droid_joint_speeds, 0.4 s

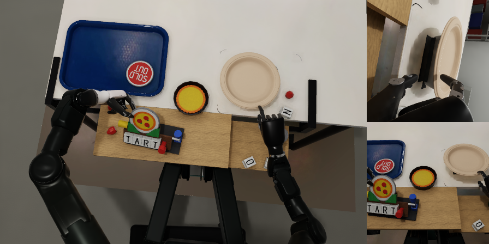R joints -26 -28 34 18 -54 12 -33, 548 -192 72, 79 31 -53, 50 19 85, 38, tips 0 96 184, 1 148 181, -8 100 123, -30 101 120, -51 110 120. L joints -70 52 -76 41 -37 0 -50, 481 257 120, -45 -77 -46, 77 -7 -63, 18, tips 12 113 182, 12 147 184, 14 106 127, 37 110 123, 59 116 121. Camera 226 54 1233, 22 2 -98, 9 -100 0

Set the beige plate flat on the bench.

[-0.14, 0.07, 0.00, 0.22, 0.01, -0.06, -0.05, 0.49, 0.000, 0.000, 0.000, 0.000, 0.000, 0.000, 0.000, 0.000, 0.000, 0.000, 0.000, 0.000, 0.000, 0.000, 0.000, 0.00, 0.00, 0.00, 0.00, 0.00, 0.00, 0.00, 0.66, 0.000, 0.000, 0.000, 0.000, 0.000, 0.000, 0.000, 0.000, 0.000, 0.000, 0.000, 0.000, 0.000, 0.000, 0.000]
